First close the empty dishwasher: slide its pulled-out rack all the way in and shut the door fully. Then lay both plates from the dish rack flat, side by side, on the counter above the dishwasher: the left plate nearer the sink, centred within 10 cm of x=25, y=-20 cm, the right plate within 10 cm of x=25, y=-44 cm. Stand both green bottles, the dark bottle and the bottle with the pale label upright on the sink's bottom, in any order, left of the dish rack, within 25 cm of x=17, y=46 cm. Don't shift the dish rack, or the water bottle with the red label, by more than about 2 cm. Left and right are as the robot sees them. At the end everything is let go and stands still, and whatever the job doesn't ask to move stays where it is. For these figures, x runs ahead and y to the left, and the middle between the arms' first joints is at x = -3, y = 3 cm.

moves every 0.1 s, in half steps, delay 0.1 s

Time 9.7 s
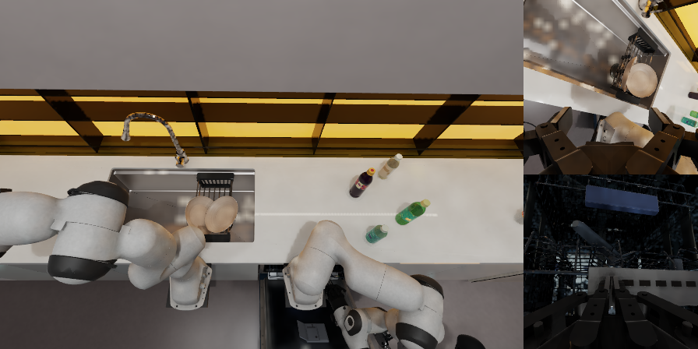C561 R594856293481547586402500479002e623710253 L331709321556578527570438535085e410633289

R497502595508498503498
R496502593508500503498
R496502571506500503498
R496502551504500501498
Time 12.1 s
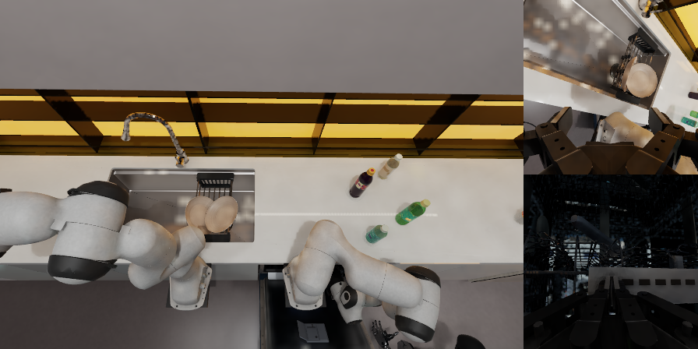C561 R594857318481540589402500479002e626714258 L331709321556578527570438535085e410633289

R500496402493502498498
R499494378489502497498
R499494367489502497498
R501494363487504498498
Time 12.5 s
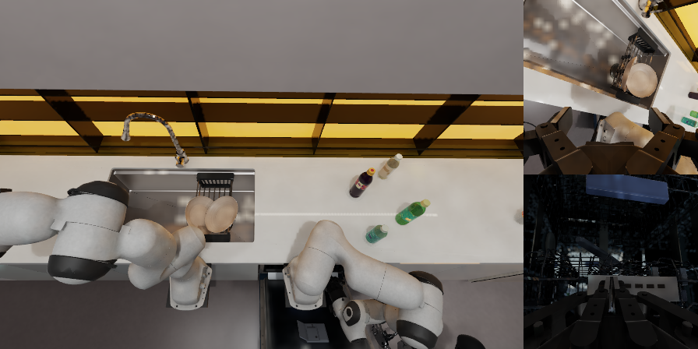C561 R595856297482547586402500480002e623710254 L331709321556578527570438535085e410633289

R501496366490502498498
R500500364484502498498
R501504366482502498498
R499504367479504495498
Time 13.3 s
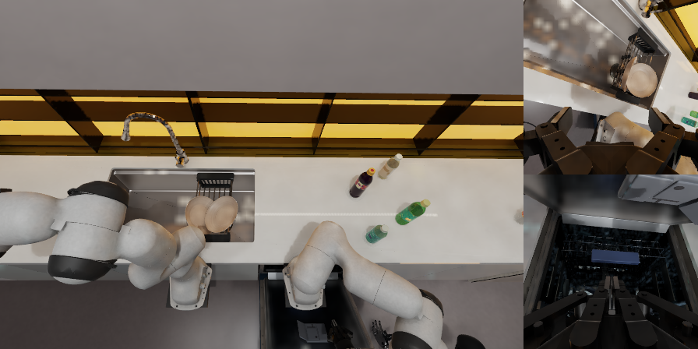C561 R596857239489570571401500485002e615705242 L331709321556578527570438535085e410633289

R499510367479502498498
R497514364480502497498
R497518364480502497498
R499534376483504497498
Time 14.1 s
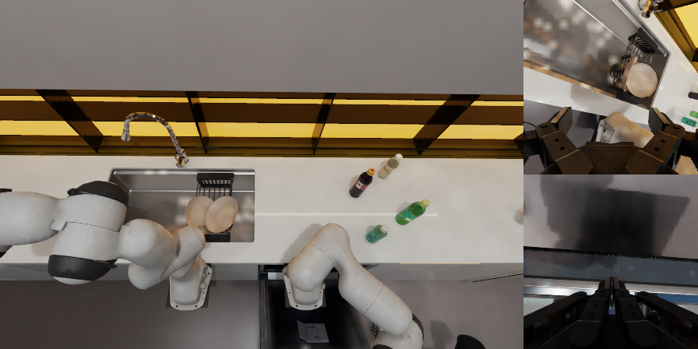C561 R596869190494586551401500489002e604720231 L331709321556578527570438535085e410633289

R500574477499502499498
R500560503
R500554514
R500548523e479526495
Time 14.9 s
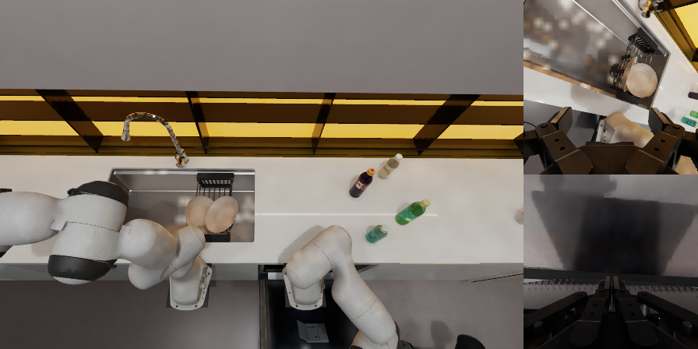C561 R596890192496586550400500491002e595739229 L331709321556578527570438535085e410633289

hold
R494500500
R494500500
hold
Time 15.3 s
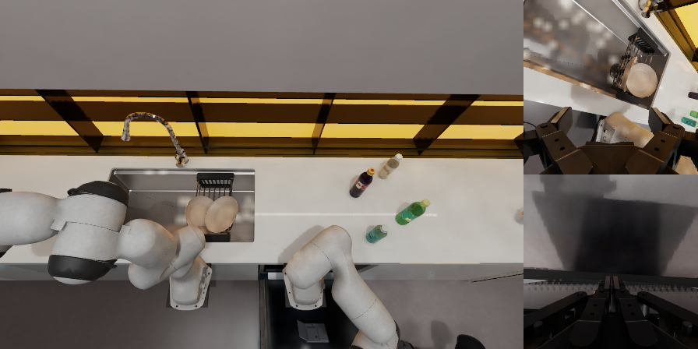C561 R596890191495587550400500491002e595739229 L331709321556578527570438535085e410633289

hold
R498496507501500501498
R500494514504500501498
R501492521
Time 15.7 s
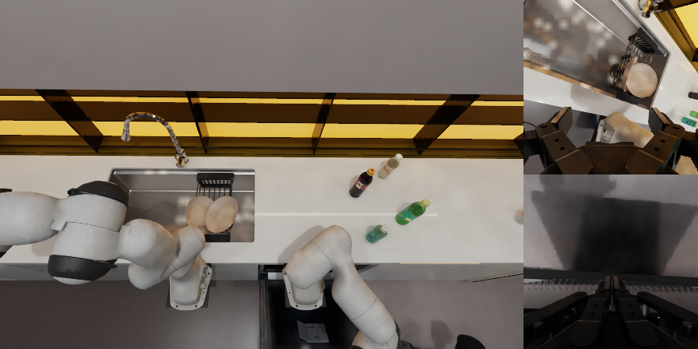C561 R596890192495586551400500491002e595738229 L331709321556578527570438535085e410633289

R502492520503500500498
R504488524508500500498e493484490
R504484530514500500498e489486488
R505476534520500500498
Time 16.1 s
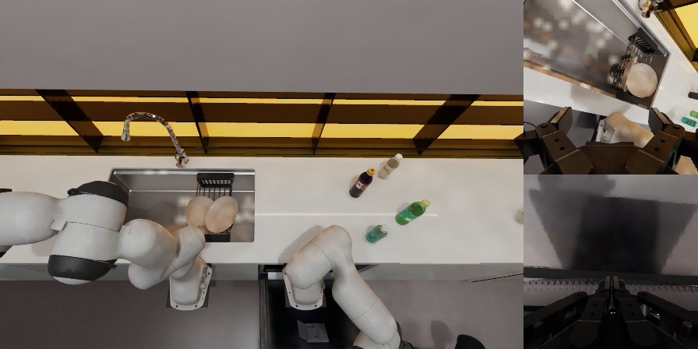C561 R596889193494586551401499490002e595737228 L331709321556578527570438535085e410633289

R505472537523500500498
R506464541525500503498
R508462543527502502498
R509460544528500500498
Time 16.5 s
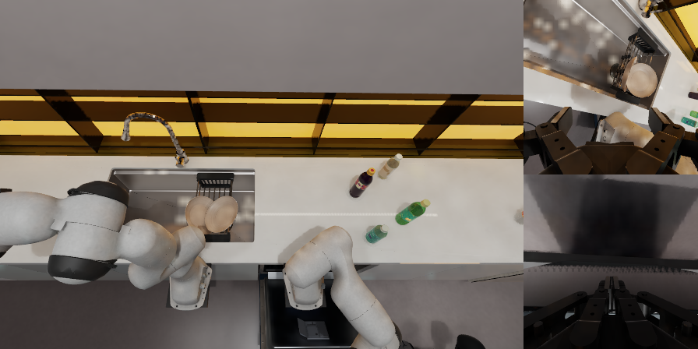C561 R596884197493579561401499490002e593736227 L331709321556578527570438535085e410633289

R511458543530500502498
R512456544527502502498
R513456543521502502498
R515448550518502499498
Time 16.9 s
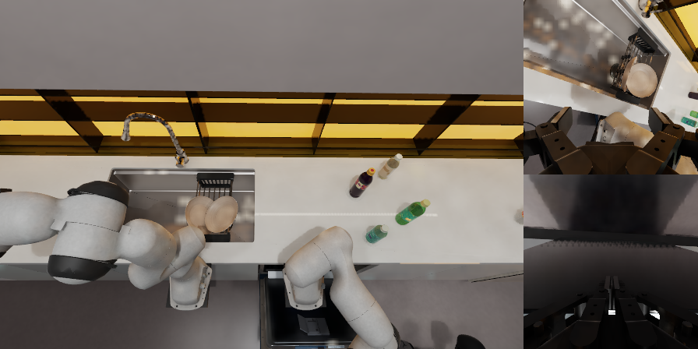C561 R596878202492569572401499490002e592736226 L331709321556578527570438535085e410633289

R516440557518500499498e513448493
R519440560514502500498
R519444557508502500498
R516448557
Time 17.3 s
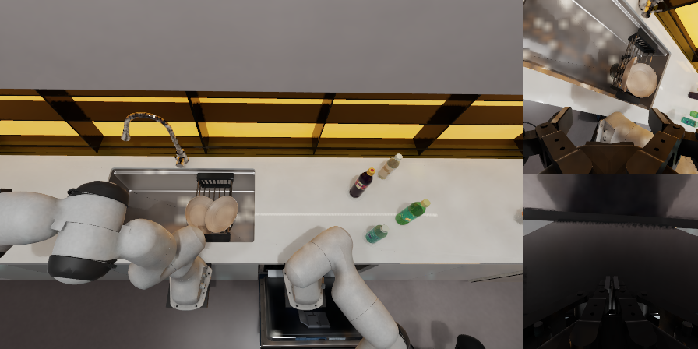C561 R596869210491563577401499489002e594728225 L331709321556578527570438535085e410633289

R500500500500500500498
R500500500500500500498
R497522486
R492514500
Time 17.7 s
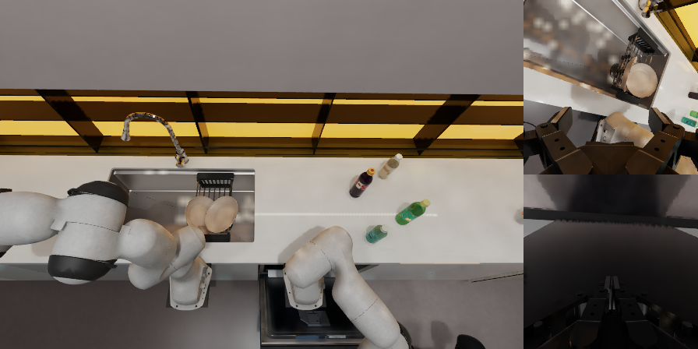C561 R596869211491562578401498489002e595727225 L331709321556578527570438535085e410633289

R503502494e497502500
R516492499
R515492505501500499498
R514488509
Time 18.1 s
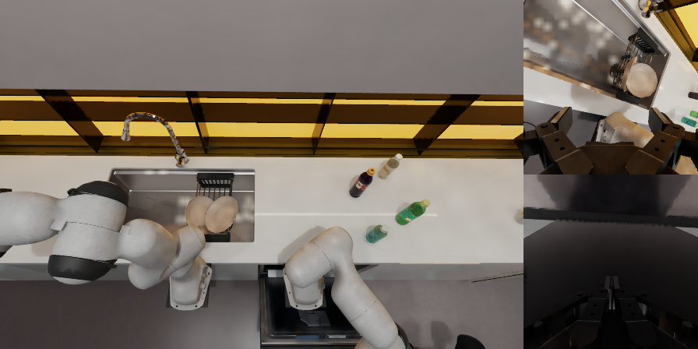C561 R597869210491562578401499490002e594729225 L331709321556578527570438535085e410633289

R511484512
R507480519
R507478521
R505470534
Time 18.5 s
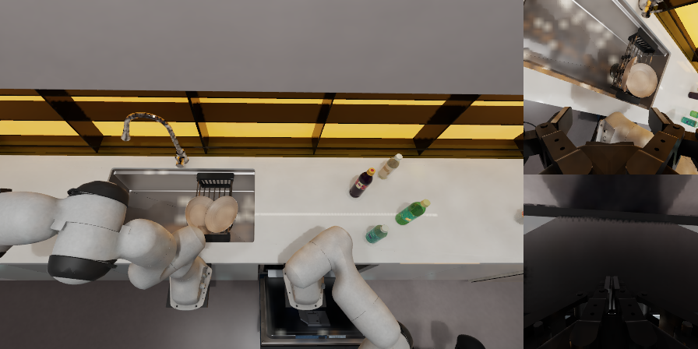C561 R598867212491562578401499489002e596725225 L331709321556578527570438535085e410633289

R506458547506502497498
R508452554506502497498
R509454552
R509456552
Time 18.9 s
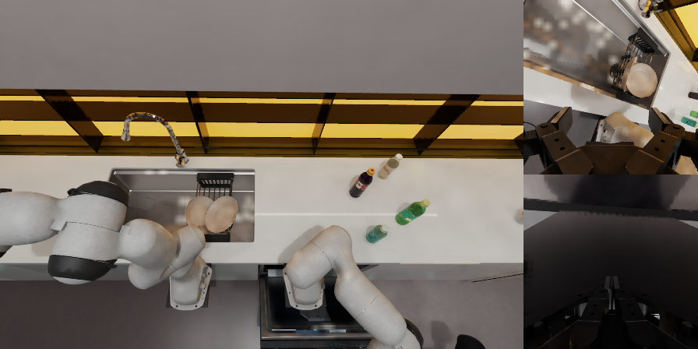C561 R598861218492563577401500490002e599716226 L331709321556578527570438535085e410633289

R512454555506502500498
R512456555507502499498
R513460554
R513464554
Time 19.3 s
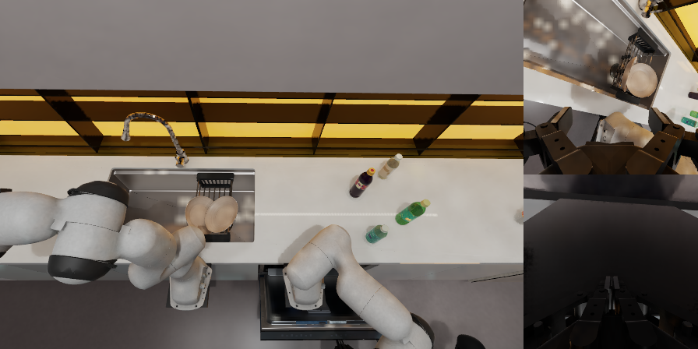C561 R599853227492561579401499490002e602706229 L331709321556578527570438535085e410633289

R513464557
R515464558
R513466560
R512468558
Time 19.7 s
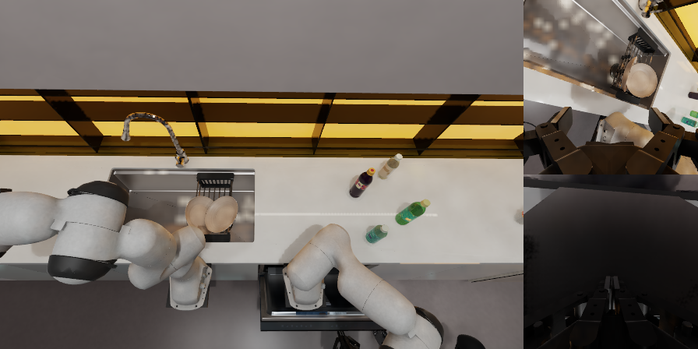C561 R599847236492561579401500490002e604698232 L331709321556578527570438535085e410633289

R510470557
R510472557
R510474557
R509476558503500500498
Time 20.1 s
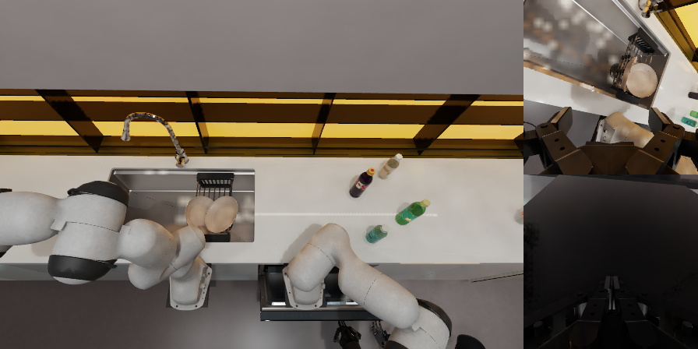C561 R600841245492561579401500490002e606690236 L331709321556578527570438535085e410633289

R508478557
R508480557
R508482554
R506482555
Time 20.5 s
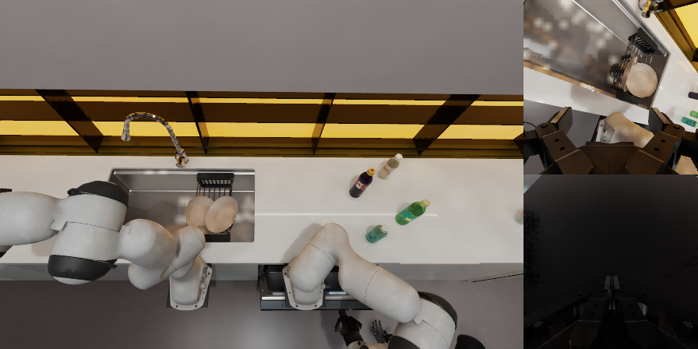C561 R601837256491559580401500490002e607685240 L331709321556578527570438535085e410633289

R506482555
R505484554
R503484552501502499498
R505486551
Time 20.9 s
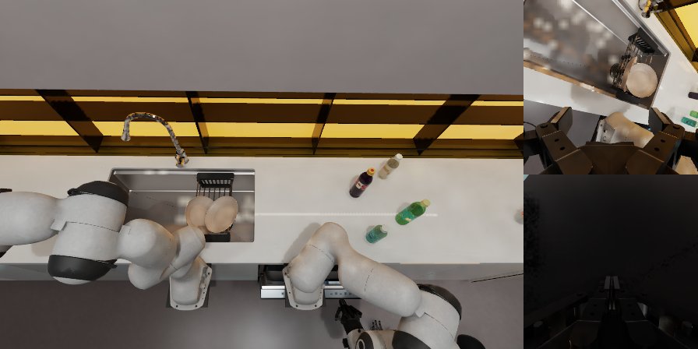C561 R602833267492559580401500490002e608679244 L331709321556578527570438535085e410633289

R505488551
R505488551
R506488552
R503490550
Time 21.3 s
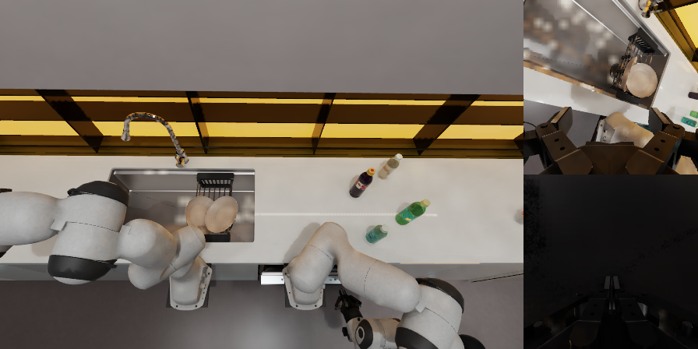C561 R603830278492558581400500490002e609676247 L331709321556578527570438535085e410633289

R503492550
R502492551
R505492551500500500498
R506494547
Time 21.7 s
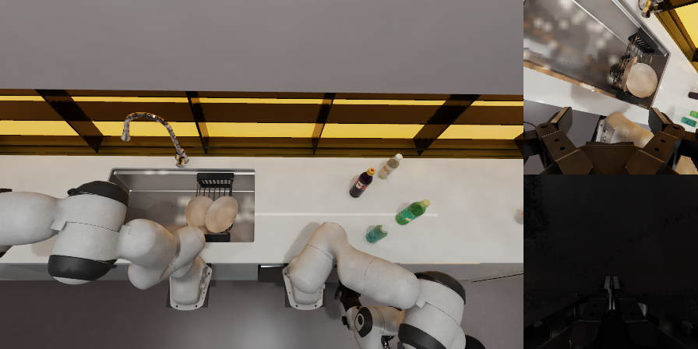C561 R603828288492558581400500490002e609674250 L331709321556578527570438535085e410633289

R505494543
R502498523
R500498506
R503502494
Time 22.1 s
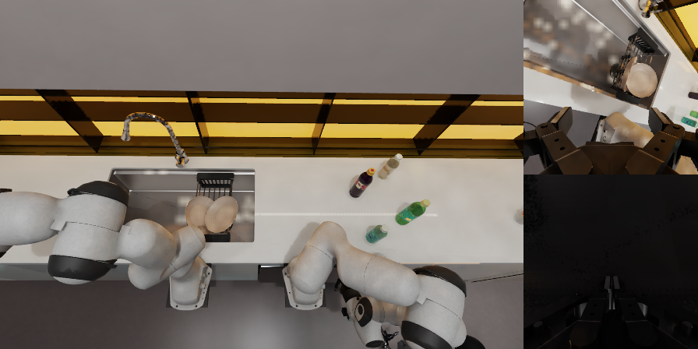C561 R604827295492558581401500490002e610672253 L331709321556578527570438535085e410633289

hold
hold
R500500506
R498500513
R498502513
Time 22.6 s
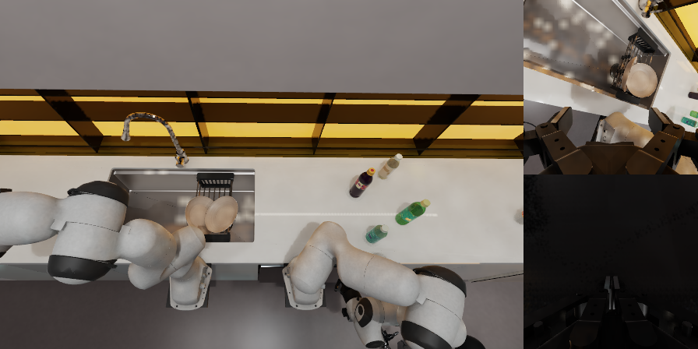C561 R604827295492558581400500490002e610672253 L331709321556578527570438535085e410633289

R500502511
R503502511
R500502511
R500502511
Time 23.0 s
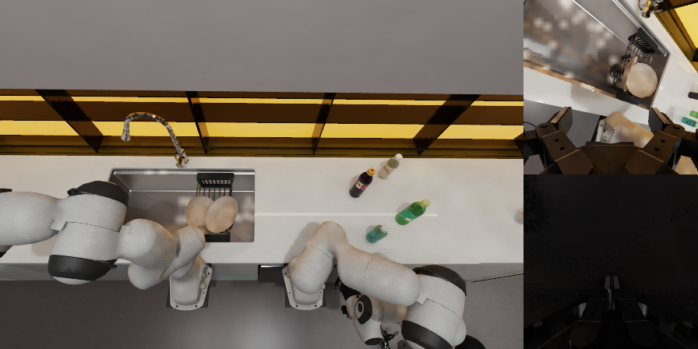C561 R604826297492558581400500490002e611672253 L331709321556578527570438535085e410633289

R500502517
R498502518
R500500500
R500500500500500500498
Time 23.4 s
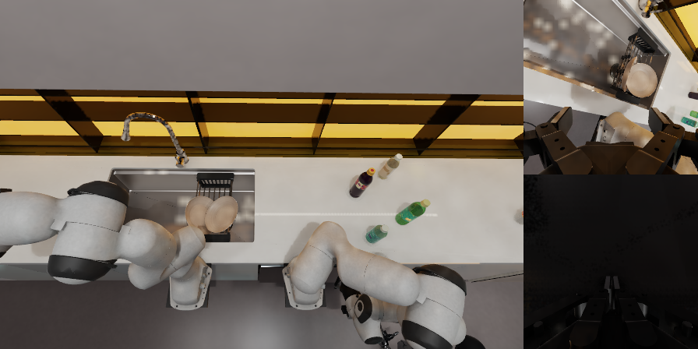C561 R604827297493559581400501491002e611672253 L331709321556578527570438535085e410633289

hold
hold
hold
R510496482494498500498
R522492465490498498498
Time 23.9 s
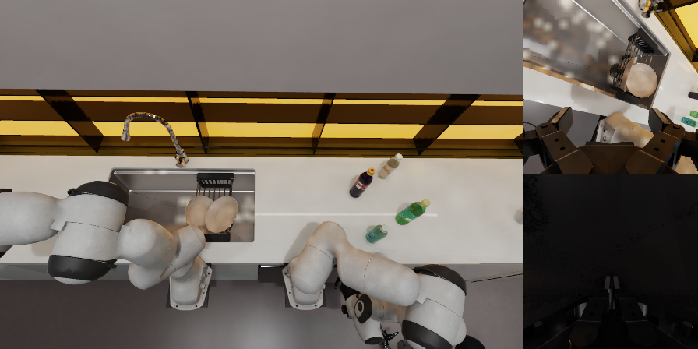C561 R604827297493559580400501490002e610671254 L331709321556578527570438535085e410633289

R542480434482494498498
R549474419479492498498
R564454408472488500498
R568438409469488499498
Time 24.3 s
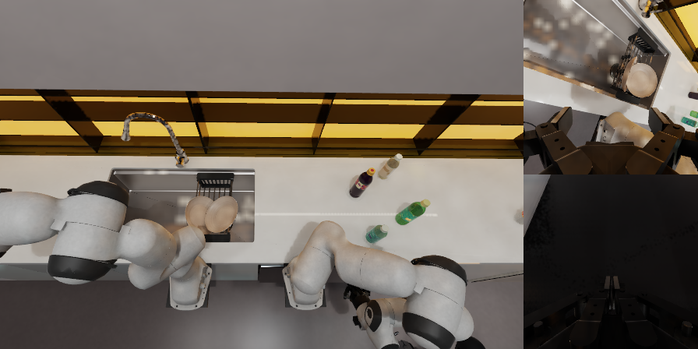C561 R613823283491569571401501486002e607663259 L331709321556578527570438535085e410633289

R569412428466490497514
R565398446466492494500
R554388467468494495505
R556382477469494494500
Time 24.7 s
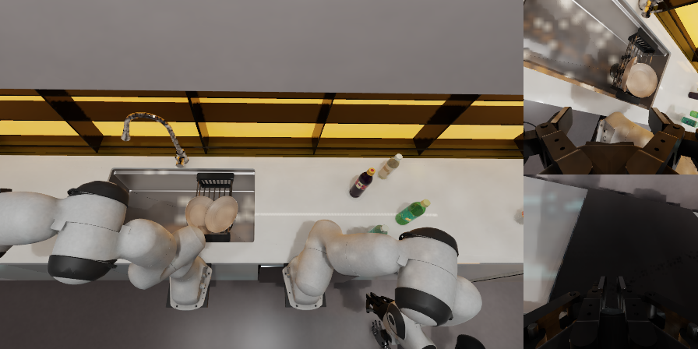C561 R628804269490585552402501480015e595647272 L331709321556578527570438535085e410633289

R554378484470494495500
R553378483469496494505
R551380484470496495509
R554380487470496495508
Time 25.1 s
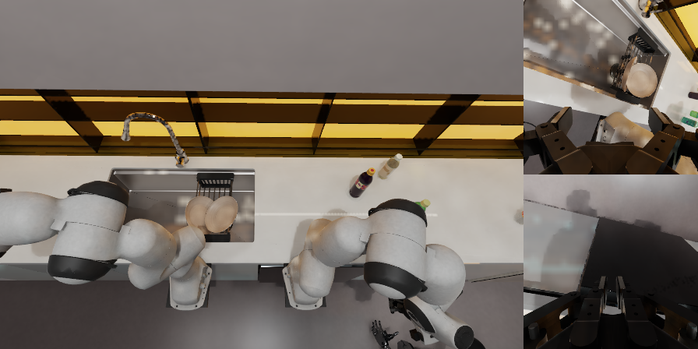C561 R641779265494594532403502476015e574635284 L331709321556578527570438535085e410633289

R554380495469494497508
R556378507466494494506
R552380528468492492510
R549384542469488494507
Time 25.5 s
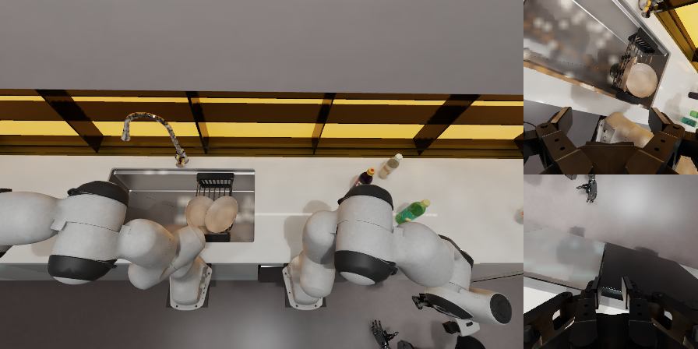C561 R653754265498599510404501471027e557631290 L331709321556578527570438535085e410633289

R543396564483468497518e462500504
R540404581494450500514e480500491
R531420598501444501524
R524430605499446501515
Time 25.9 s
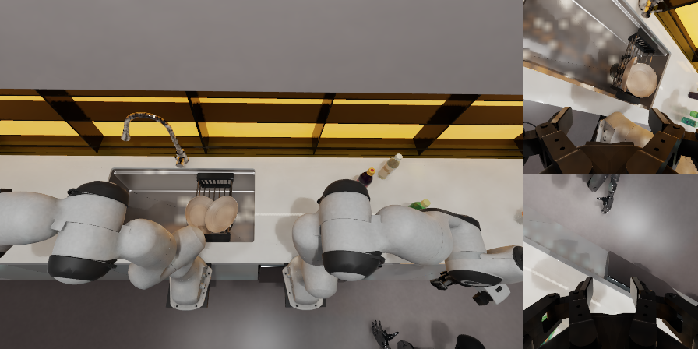C561 R662733280500600500416500445045e549631292 L331709321556578527570438535085e410633289

R512444622501448501526
R502452626501448501519
R489462621501446499519
R478470621500446497510
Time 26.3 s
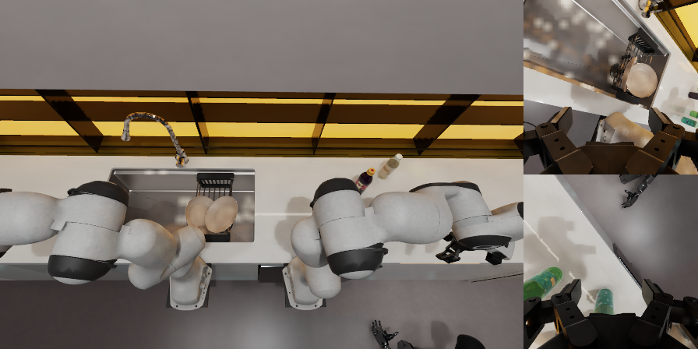C561 R664721306500600500445500417071e547631293 L331709321556578527570438535085e410633289

R465482617501444496508
R460486611503442492500
R450496609504442490500
R444502612503442489500e471504475
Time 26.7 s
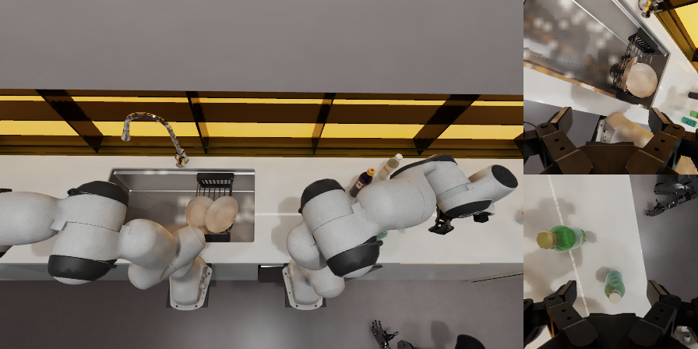C561 R657717330504600502485502401080e543631292 L331709321556578527570438535085e410633289

R436510612502442490500e478504474
R434514611503444489500
R432516602504444490500
R432514605504442490500
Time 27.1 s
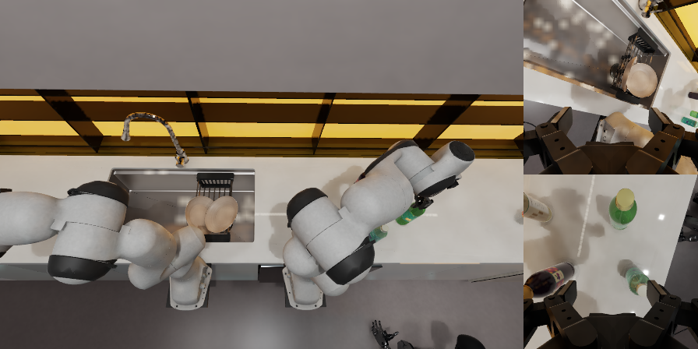C561 R643719354510599506529503404080e538632288 L331709321556578527570438535085e410633289

R432512608503442492500
R433514606503444492500
R443514594503452492500
R452512580503458492500
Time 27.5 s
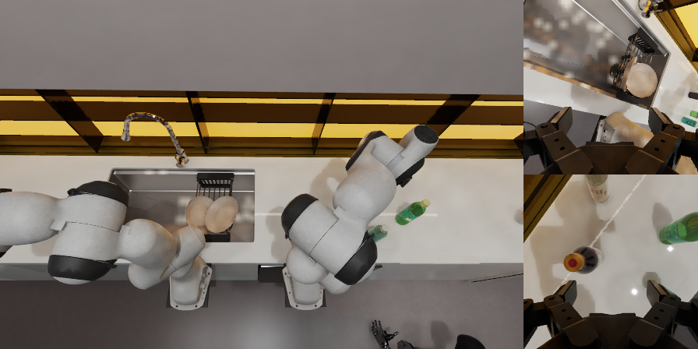C561 R629722376512598513566502425080e538632287 L331709321556578527570438535085e410633289

R468506556501470496500
R477504539501480499500
R495502518501490499500
R498500507
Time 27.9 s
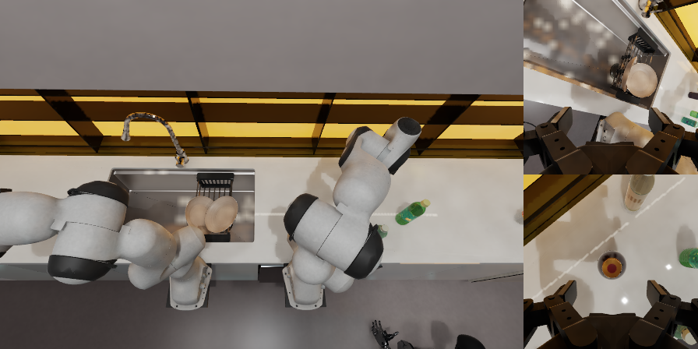C561 R622724386512598516580500439080e540632288 L331709321556578527570438535085e410633289

hold
hold
hold
R504518504500500500490
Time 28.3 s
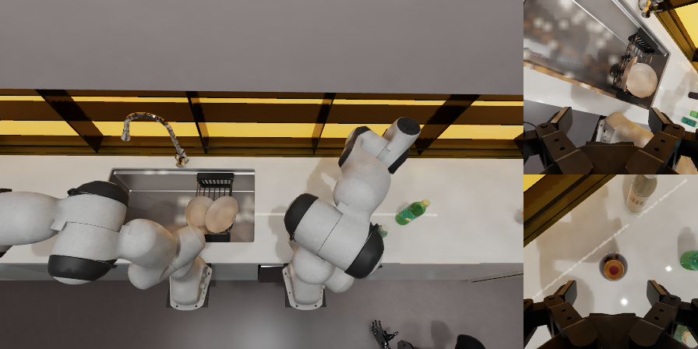C561 R622724387512598516580500440080e541632289 L331709321556578527570438535085e410633289

R507536507500500500490
R514558512500500500481
R515562513501502499487
R515554513501502499481
